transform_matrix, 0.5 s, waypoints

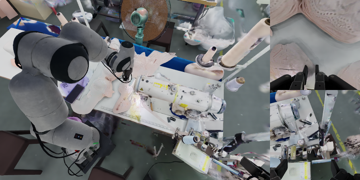R 349 -354 397, 48 2 -88, 2 -100 -1, 89. L 493 376 44, -9 0 -100, 92 38 -8, 19. Camera 134 23 920, 34 26 -91, 61 -79 0
right matrix: 0.878 0.016 0.479 0.349 0.009 -1.000 0.016 -0.354 0.479 -0.010 -0.878 0.397; gripper: 0.089
left matrix: -0.378 0.921 -0.092 0.493 0.925 0.380 0.001 0.376 0.035 -0.085 -0.996 0.044; gripper: 0.019

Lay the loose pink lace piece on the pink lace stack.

left matrix: -0.403 0.911 -0.092 0.476 0.915 0.404 -0.011 0.378 0.028 -0.089 -0.996 0.076; gripper: 0.000
